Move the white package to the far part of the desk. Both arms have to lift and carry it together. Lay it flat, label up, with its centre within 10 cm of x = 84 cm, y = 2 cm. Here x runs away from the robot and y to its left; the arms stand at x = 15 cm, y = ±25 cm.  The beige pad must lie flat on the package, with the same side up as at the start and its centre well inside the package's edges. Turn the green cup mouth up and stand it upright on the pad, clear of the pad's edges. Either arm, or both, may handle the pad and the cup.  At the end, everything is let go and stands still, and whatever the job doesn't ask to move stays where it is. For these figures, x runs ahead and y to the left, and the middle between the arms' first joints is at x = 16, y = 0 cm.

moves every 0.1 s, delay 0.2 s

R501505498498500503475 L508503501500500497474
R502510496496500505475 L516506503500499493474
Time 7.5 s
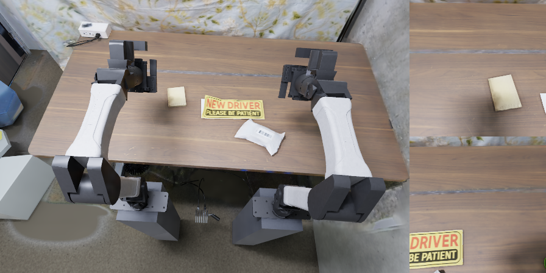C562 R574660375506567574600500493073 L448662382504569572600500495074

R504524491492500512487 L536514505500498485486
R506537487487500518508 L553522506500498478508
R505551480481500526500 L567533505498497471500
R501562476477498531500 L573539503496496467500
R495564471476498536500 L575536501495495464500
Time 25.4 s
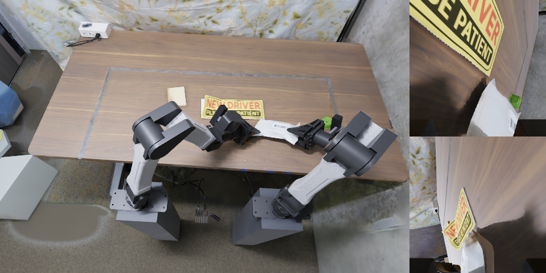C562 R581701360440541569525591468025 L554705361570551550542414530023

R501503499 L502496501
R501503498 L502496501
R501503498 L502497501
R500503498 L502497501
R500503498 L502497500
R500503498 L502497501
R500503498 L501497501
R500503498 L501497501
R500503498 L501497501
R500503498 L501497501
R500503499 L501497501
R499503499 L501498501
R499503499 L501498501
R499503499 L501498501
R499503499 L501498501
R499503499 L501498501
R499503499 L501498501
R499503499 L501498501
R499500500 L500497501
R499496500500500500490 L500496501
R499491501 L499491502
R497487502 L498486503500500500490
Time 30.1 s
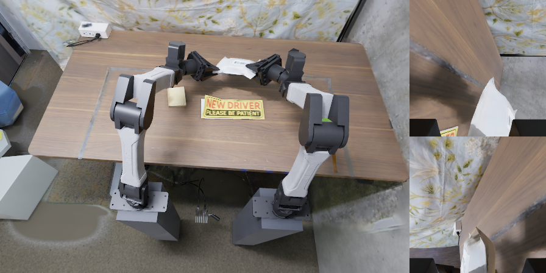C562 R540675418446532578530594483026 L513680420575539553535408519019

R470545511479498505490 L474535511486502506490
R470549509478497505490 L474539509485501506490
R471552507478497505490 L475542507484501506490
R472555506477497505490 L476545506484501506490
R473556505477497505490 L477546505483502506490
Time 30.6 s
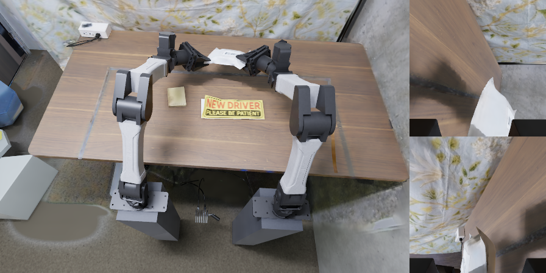C562 R531675430447530579530594484026 L504680432575538554535408516019

R473559504477497505490 L477549505483502506490
R473561503477497504490 L477552504483502506490
R475566501477496504490 L479556500483501506490
R476568499477496504490 L480558498482501506490
R479569495477496504490 L483560494482501506490
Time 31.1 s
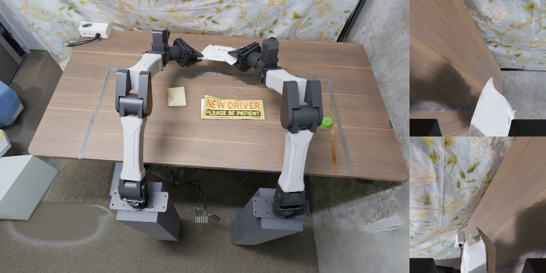C562 R524680440448529580529594484026 L497685442576538553535408515018

R482569493478496504490 L486559492483501505490
R484567490479496504490 L488557489484501505490
R485564489480496504490 L490554489485501505490
R487558489481496504490 L491549489486501505490
R488553489482496504490 L492544489487501505490
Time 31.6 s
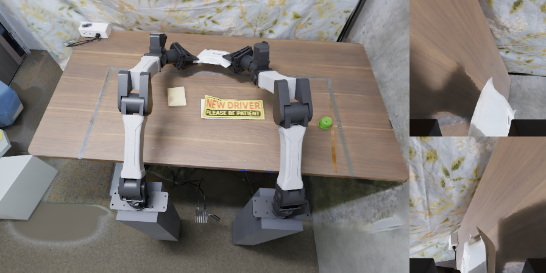C562 R520690444448532579528594480026 L493695446575540552536409519018

R488548488483496503490 L493539488487502504490
R489546487483496503490 L494536487488502504490
R490544485483496503490 L494535486487502504490
R490544484482495503490 L495535485487501504490
R491544484482495503490 L495535484487501504490
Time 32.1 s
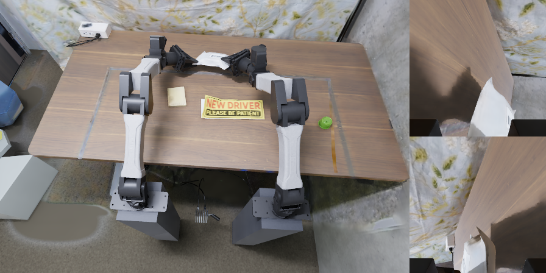C562 R519694446448533579528594480026 L492699448575541552536409519018

R491545483482495503490 L495535484486501504490
R491545483482495503490 L495536483486501504490
R492544482482496503490 L496536483486501504490
R493539482483496502490 L497532483486501504490
R494530483486496501490 L498524484487501503490
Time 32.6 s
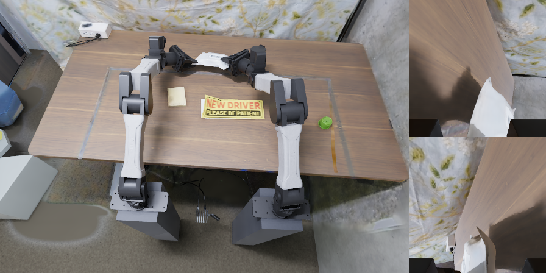C562 R518696447447533578526594478026 L491700448575541552537409518017

R495521484489496500490 L499516486488500502490
R495515487491496499490 L500510489491500501490
R496512489494497499490 L500507491492500501490
R496509491496497499490 L500505494494500501490
R497506493497497499490 L501502496497500500490
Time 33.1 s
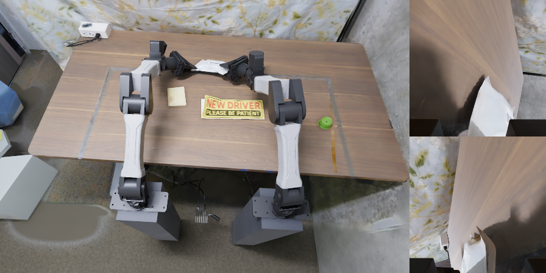C562 R518703444446540574524592469026 L490707445574547548540412525017

R497506494498498499490 L501501497
R497505494498498499490 L501501497
R497505494498498499490 L501501498
R497506494498498499490 L501501498
R498505495 L501501498
R498505495 L501501498
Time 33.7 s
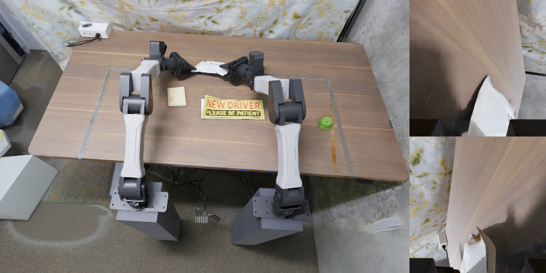C562 R518703444445540573525591468026 L490707444574548547540412527017

R498504496
R498504496
R498504496
R498504496
R498504496
R498504496
R498504496
R498504496
R498504496
R498504496
R498504496498499500519 L501500500499499500520
R498504496498499500519 L501500500499499500520
R498504496498499500517 L501500500499500500518
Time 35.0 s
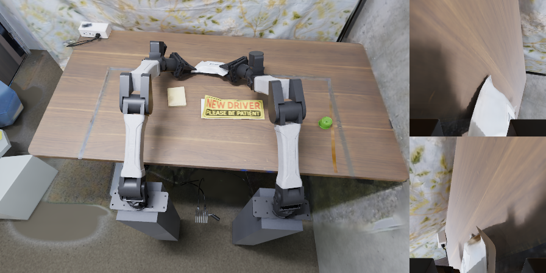C562 R518703444445540573525591469026 L490707444574548546540413528017

R499491504500502504500
R500491504499503505500 L495502502
R499491504499503505500 L490501505
R500491504499503505500 L491500505
R499491504499503505500 L493500504
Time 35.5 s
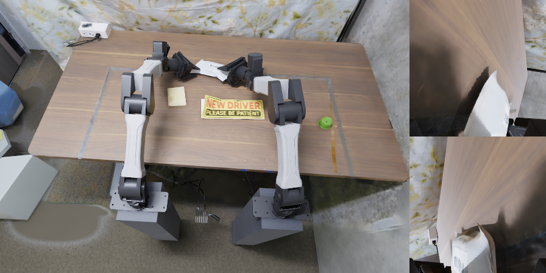C562 R517707441444544570531590468043 L493707442575549544541413528036

R500492504499503505500 L493500504
R500491504499503505500 L495500504
R500491504499503505500 L497500503
R499491504499503505500
R499491504499503505500 L502503500
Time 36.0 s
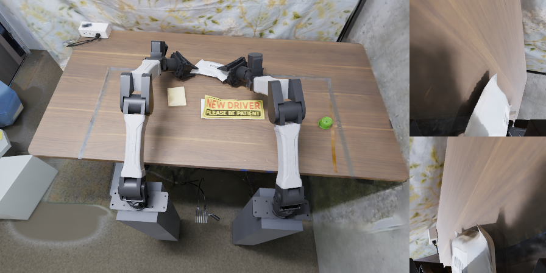C562 R517707441444544570531590468043 L491707443574549545540413528036

R500491504499503505500 L502504499
R500491504499503505500 L502504499
R499491504499503505500 L502504499
R499491504499503505500 L501504499
R500492504499503505500 L501504500
R500492504499503505500 L501503500
R499492504499503505500 L501503500
R499492504499503505500 L500503500
R507488503500503505526 L495501500500500500500
R514485502500503505526 L491499500501500500500
R526476501501504505516 L484493500502500500500
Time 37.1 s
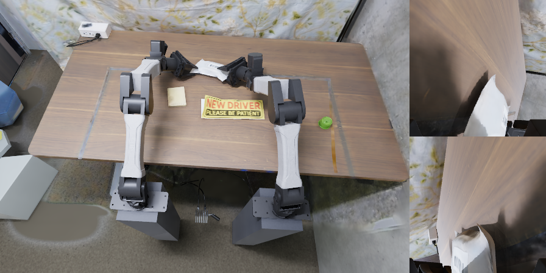C562 R517706442444543571531590470052 L491707443574549546540413528036

R539471500500505504500 L476489500
R542447504505507505500 L472476500505500500500
R544423511510509506500 L473462499507500500500
R554406514515512502500 L480444499510500500500
R563390516521514499500 L486427499513501500500
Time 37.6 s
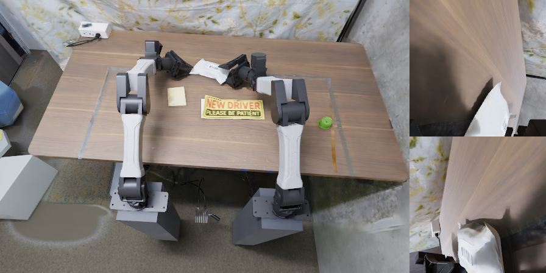C562 R519704437441544568531590469066 L484707445573549548540413528036

R577393512524515492500 L493412495517501503500
R589404508524517485500 L496407491519500506500
R595424501520518480500 L504425480517499514500
R598441496516520477500 L510448472515497521500
R596451490513519475500 L514474465512495526500
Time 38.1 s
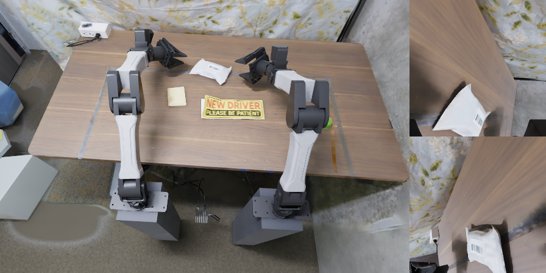C562 R539689432451547573541587471066 L478688446570544556542411517036

R595453486512519474500 L520489462510495529500
R593451481512518473500 L516494459510495532500
R592449477512517473500 L506492460512494533500
R589450472510516472500 L495489457513494534500
R587453469509515472500 L487487455514493534500
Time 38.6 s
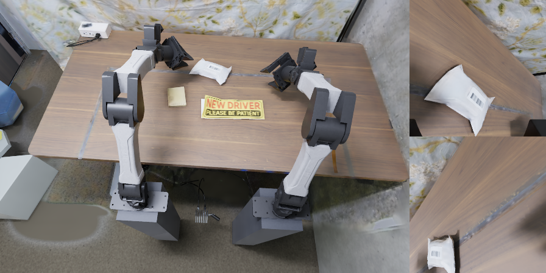C562 R566689418474562574562569463066 L486682431555556562567426508036

R582457464507514472500 L481489453514494534500
R580460460506513472500 L478492451513494534500
R576462456504513472500 L474494452513495533500
R574462453503512472500 L470496452512495533500
R569464450502511472500 L467499453512496532500
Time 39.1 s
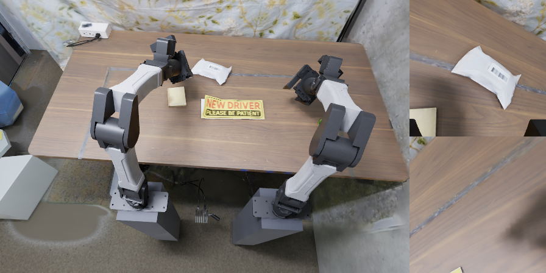C562 R588689396496574567578544456066 L485683410529565570590457503036

R566466448500511472500 L465501454511496532500
R565474449499510472500 L468511469510496527500
R566481451499510472500 L472520483510496522500
R562494474503510477500 L479522500508497515500
R557502498507511480500 L485519508507498509500
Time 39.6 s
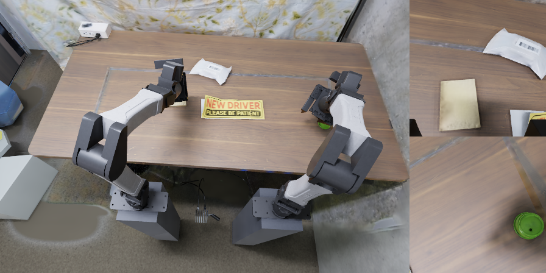C562 R603690369514584552587515453066 L476688392504565576600491502036

R549496519513510483500 L493510513507499504500
R547489532517511484500 L495508510506499502500
R545477535520512485500 L496505504504499502500
R543468535522513486500 L495502501503499502500
R541466532521513487500 L494502498
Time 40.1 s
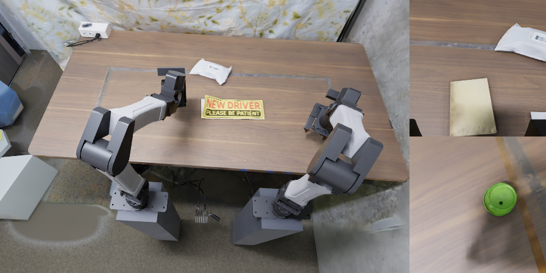C562 R609702358519590540589502455066 L473695395498561579600500503036

R539466529520513487500 L494502497
R538467528520513488500 L494503496
R538467528520514488500 L494504496
R534468527519513489500 L495503496
R526469527518510491500 L497499498
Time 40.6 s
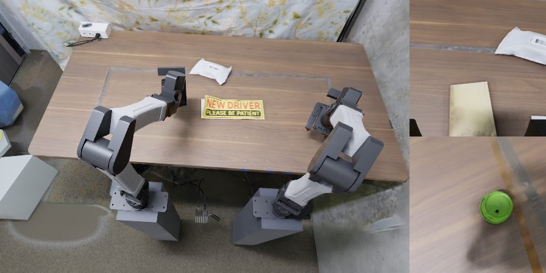C562 R612702360522588543589500454066 L473695395498560580600500503036

R519472525516506492500 L498496500
R515476523514504494500 L499495501
R511482519510502495500 L500496500
R508488514507501497500 L500496500
R504494507503500498500 L500496500
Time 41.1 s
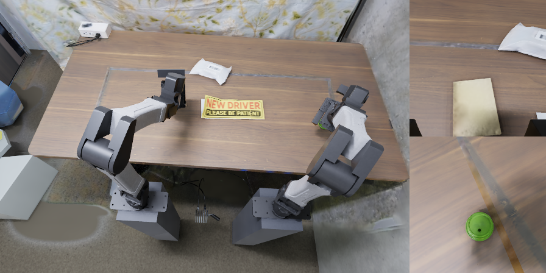C562 R618697364533581549584499446066 L472697395496560580600502503036

R501498503 L500496500
L500497500
hold
R499502499
R498502498
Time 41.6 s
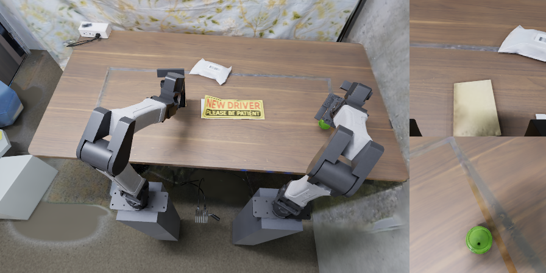C562 R620694367535577553583500445066 L472696395496559581600502503036

R498502498
R499502499
R499502498
R499502498
R499502498
R499502499 L500501502
R499502498 L500502504
R499502498 L499504512
R499502498 L499506519
R499502499 L499509531
R499502499 L501510540
R499502498 L504508545500503498500
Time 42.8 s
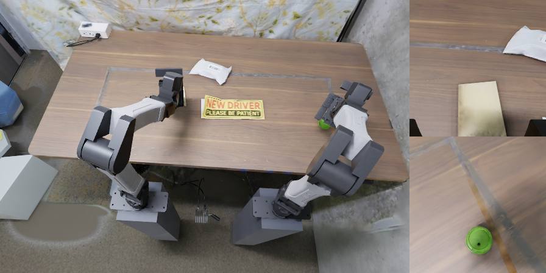C562 R620694367535577553583500445066 L469697396494560580600503505036

R499502499 L505507544501504497500
L507511535501504498500
L508517526500504498500
L509520516499504498500
L509520511499504498500
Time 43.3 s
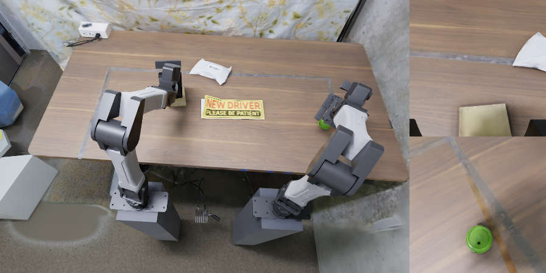C562 R620694366535578552583500445066 L467702409493560579600503507036

L508517509500503498500
L507517508501503498500
L507518505500503499500
L506520502498503499500
L505519500497503499500
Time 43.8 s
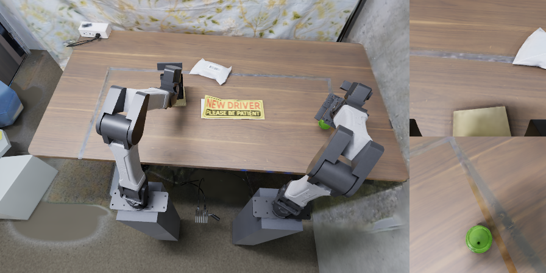C562 R620694366535578552583500445066 L468706411494560580600502505036

L505517499497503499500
L505516499497503499500
L504516499497502500500
L504515499497502500500
L504516499496502500500
